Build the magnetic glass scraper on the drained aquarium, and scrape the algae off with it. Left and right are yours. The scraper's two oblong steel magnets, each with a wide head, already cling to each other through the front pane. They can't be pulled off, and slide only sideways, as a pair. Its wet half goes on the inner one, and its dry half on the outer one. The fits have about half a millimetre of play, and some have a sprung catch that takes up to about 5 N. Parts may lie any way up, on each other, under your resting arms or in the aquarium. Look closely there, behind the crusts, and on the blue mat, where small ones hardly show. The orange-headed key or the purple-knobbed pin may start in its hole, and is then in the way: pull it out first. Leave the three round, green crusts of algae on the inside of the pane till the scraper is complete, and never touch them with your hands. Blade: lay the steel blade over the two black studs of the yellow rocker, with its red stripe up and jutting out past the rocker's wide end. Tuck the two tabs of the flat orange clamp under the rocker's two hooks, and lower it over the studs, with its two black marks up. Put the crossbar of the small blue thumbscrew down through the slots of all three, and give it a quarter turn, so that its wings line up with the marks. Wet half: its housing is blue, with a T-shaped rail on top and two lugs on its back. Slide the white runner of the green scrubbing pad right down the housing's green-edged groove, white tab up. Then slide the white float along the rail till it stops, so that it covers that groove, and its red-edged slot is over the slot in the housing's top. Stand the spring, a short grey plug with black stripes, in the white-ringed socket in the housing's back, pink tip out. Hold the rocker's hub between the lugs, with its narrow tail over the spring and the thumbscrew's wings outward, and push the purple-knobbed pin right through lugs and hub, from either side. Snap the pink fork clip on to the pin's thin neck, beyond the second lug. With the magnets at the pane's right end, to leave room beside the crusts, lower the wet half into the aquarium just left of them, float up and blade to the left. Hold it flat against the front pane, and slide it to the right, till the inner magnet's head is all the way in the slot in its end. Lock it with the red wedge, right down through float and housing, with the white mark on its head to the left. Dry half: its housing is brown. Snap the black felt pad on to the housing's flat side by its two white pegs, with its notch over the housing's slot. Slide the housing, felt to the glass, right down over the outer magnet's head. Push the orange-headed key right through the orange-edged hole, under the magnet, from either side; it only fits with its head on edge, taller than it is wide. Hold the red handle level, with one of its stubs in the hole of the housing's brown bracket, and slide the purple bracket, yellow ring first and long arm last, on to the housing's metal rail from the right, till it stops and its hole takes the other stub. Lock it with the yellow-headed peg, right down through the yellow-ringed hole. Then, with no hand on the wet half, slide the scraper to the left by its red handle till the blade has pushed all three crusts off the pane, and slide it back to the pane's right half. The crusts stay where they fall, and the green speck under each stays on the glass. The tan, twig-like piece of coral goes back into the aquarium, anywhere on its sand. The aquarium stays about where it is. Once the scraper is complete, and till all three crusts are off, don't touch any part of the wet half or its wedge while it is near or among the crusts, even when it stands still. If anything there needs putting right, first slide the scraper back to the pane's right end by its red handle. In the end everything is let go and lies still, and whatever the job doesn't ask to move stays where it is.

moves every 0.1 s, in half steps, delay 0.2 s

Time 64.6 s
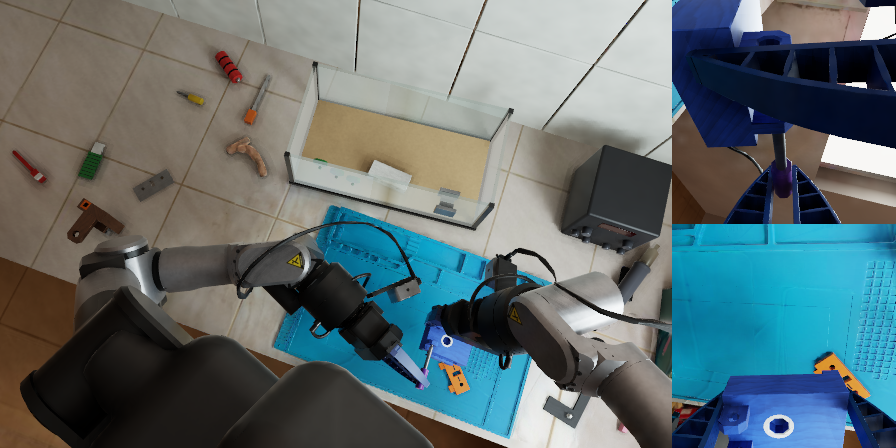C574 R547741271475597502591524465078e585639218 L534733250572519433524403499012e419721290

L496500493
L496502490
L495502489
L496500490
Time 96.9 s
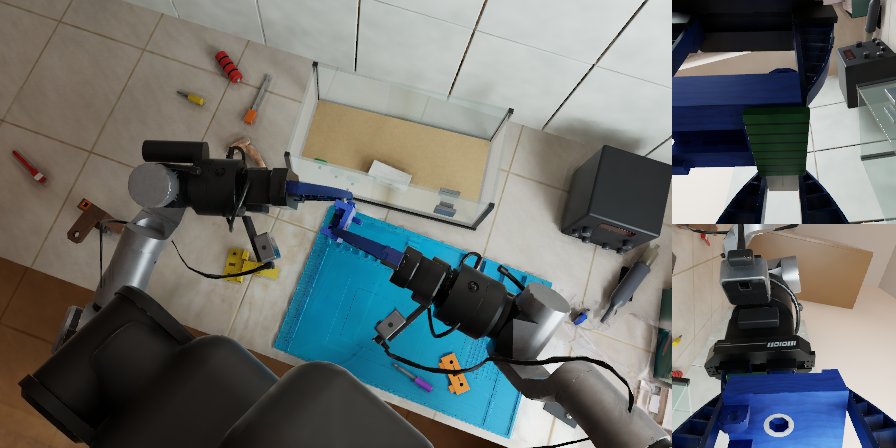C574 R501701305411498545492402480078e587669218 L505704320600493493508598520020e410724267

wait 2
L500500500
L502500499
L502500499500500500516
L502500499500500500516
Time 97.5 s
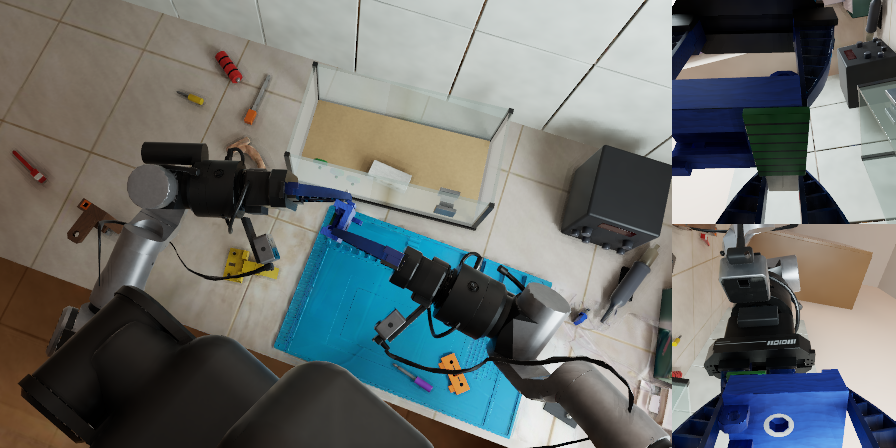C574 R501701305411498545492402480078e587669218 L505704319600494493508598520020e409724266

L500500500500500500513
hold
hold
hold
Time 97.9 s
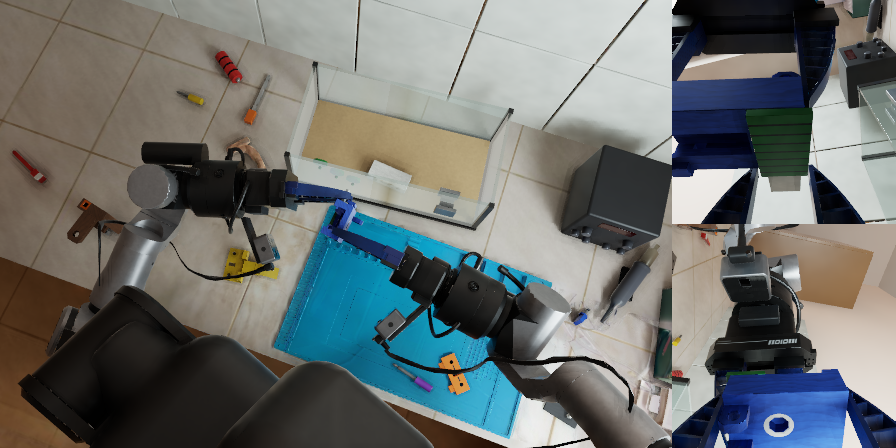C574 R501701305411498545492402481078e587669218 L505704319600494493508598520034e408724266

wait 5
L480502503e492498495
L442504505e480490486
L431506507e476488484
L462504507e488494491
L490500504
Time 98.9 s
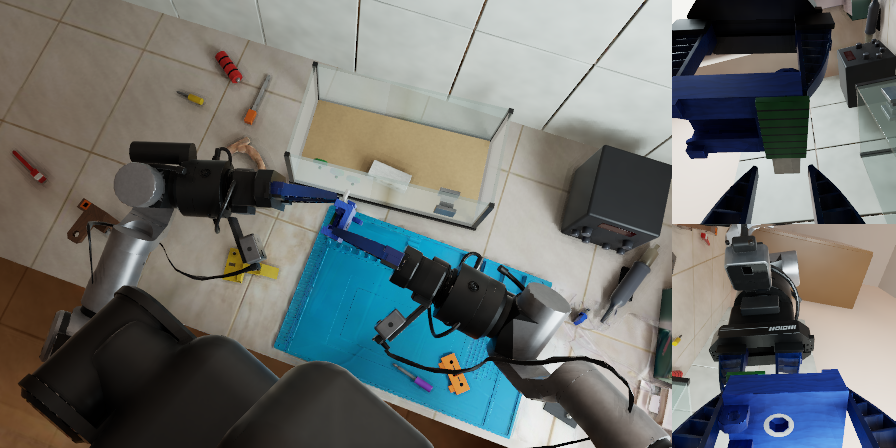C574 R501701305411498545492402480078e587669218 L496705320599493492508598520034e406723265

hold
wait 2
R510516505496506500490e501506495
R539564518483522499490e507522477
R571622520468538494490e511538456
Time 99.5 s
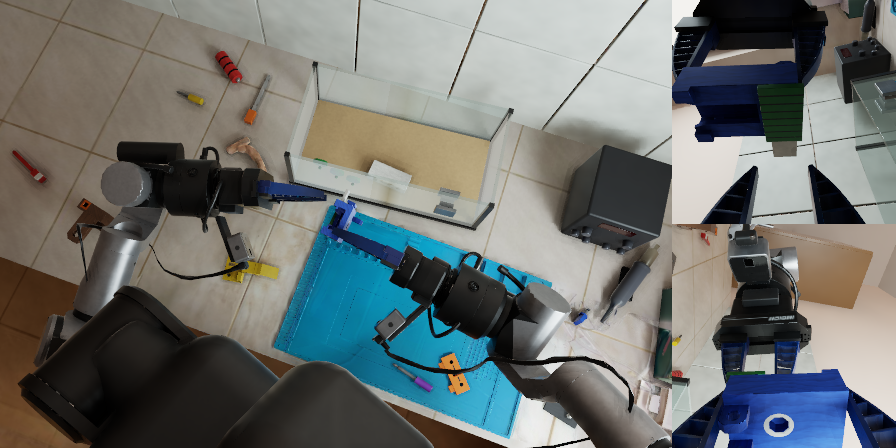C574 R502701305412498547492402481078e587670217 L495705320600494493508598520034e405722264

R585658504457544491490e511544442
R575652485457538491490e508538444
R547604478471524494490e505524462
R518540487488510500490e501510483
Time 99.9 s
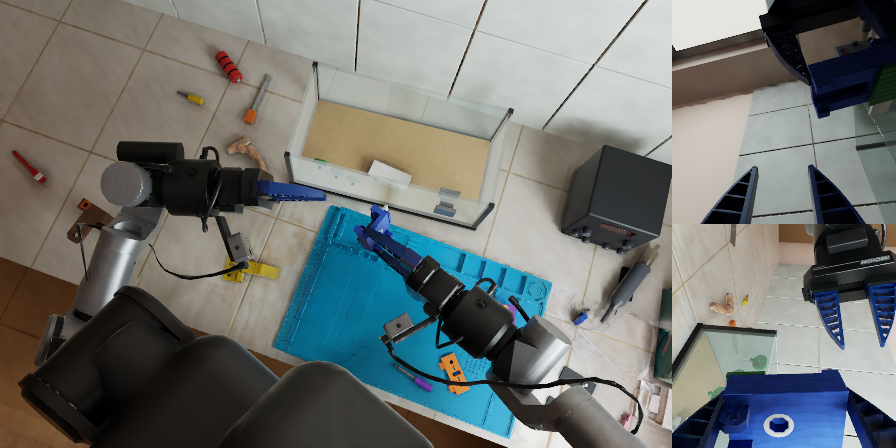C574 R517730307429520567484402512078e589676210 L495705320600494493508598520034e405722264

R501508495
hold
hold
hold
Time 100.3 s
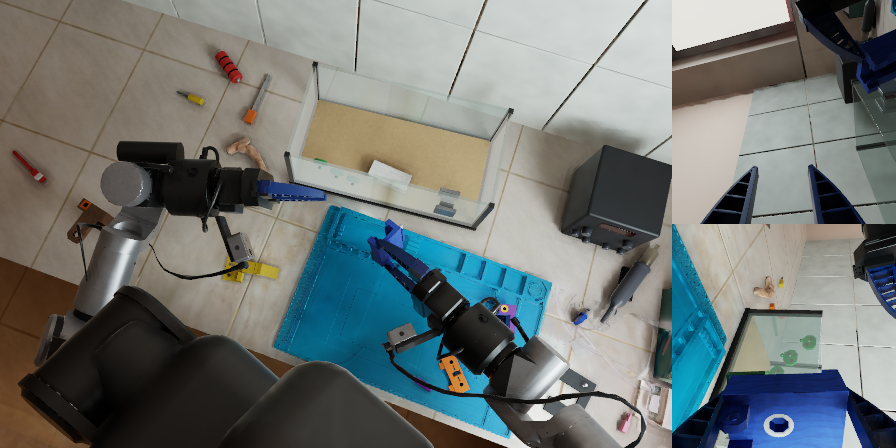C574 R520735306432523569485403517078e589678206 L495705320600494493508598520034e405722264

L500500500500500500540
L500500500500500500540
L500500500500500500540
L500500500500500500527
L500500500500500500514
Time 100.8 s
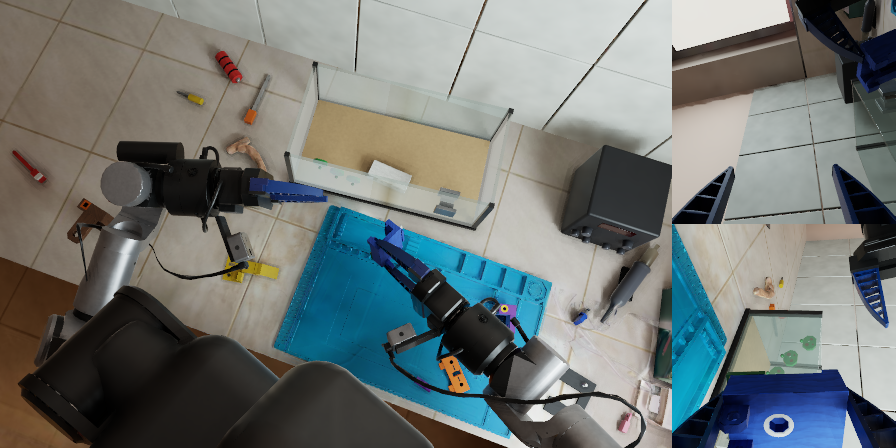C574 R520735305432523569485403517078e589678206 L495705320600494493508598520080e405722264

hold
hold
hold
hold
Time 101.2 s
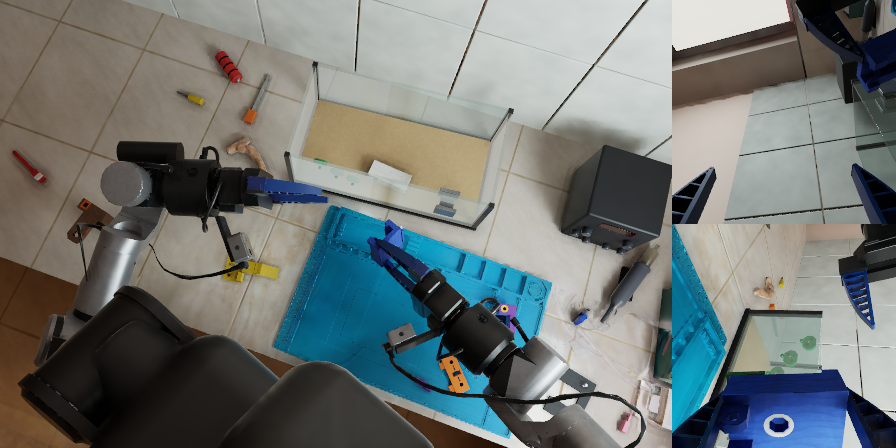C574 R520735305432523569485403517078e589678206 L495705320600494493508598520093e406722265

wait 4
L504500500502502499500e502500503
L517496501511504498500e507502519
L533490501520510497500e512502539
L549486503528514497500e519500558
L563482504538516498500e525496576
L573476505547520497500e534490590
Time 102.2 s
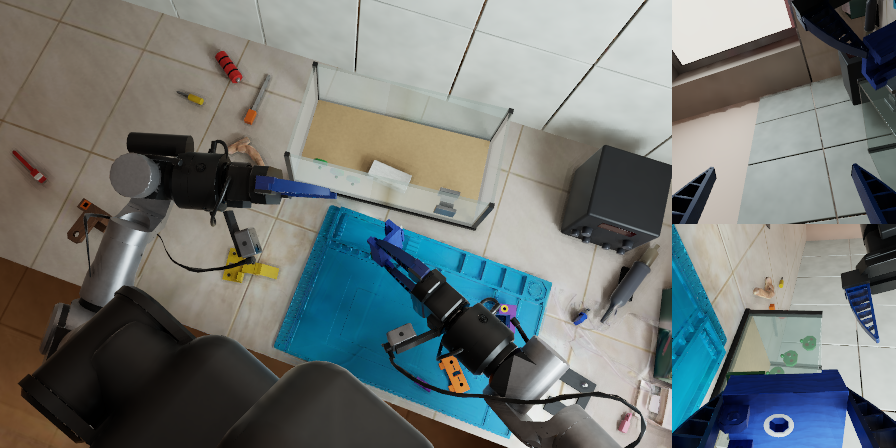C574 R520735305432523569485403517078e589678206 L501703321599493486511594533093e408722273

L580472505553522495500e541480602
L584468507561522496500e546468606
L585466509568522496500e550456608
L583460513572520496500e551442607
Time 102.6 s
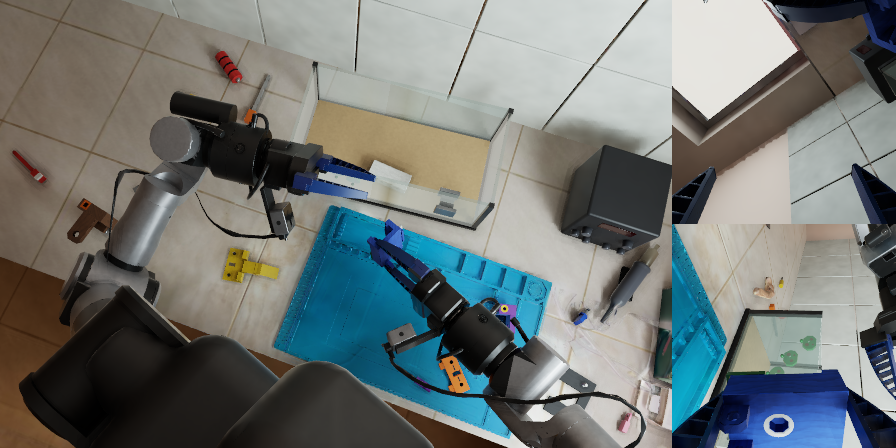C574 R520735305432523569485403517078e589678206 L517698322596500470520574564093e415718292

L578458520574518495500e552428600
L571454527577518495500e550416594
L562448537578514497500e548408583
L553442545578510497500e543402570
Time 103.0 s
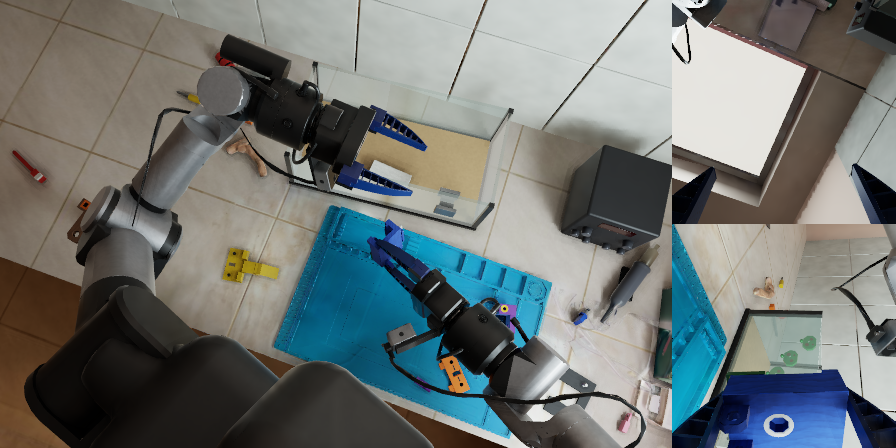C574 R520735305432523569485403517078e589678206 L533689327591515462533528590093e425704312

L543436551575508496500e534400556
L530432557571506497500e527402544
L520430560566502497500e520408532
L514430557559500497500e514416522
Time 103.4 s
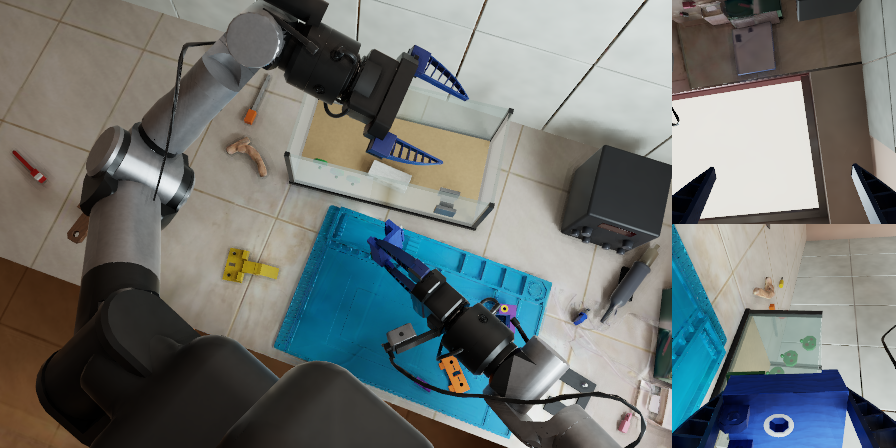C574 R520735305432523569485403517078e589678206 L541676338590532470539476589093e432685324

L505434551550500498500e508428514
L501444544539498499500e505442509
L498458532528498499500e502458503
L499476517516500500500e499476503
